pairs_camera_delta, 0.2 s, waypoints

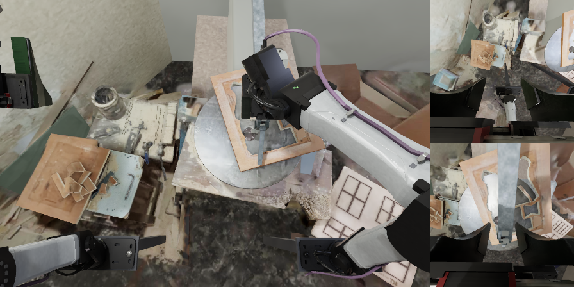R 117 -90 673, -2 -24 97, 100 0 2, 61. L -339 -81 446, 0 -19 98, 100 3 1, 87. Camera 1135, 1 -31 -95

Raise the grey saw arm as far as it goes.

R: position x=+3 y=-1 z=+3 rotation rx=+0.2 ry=+1.2 rz=+0.3 grip=+1
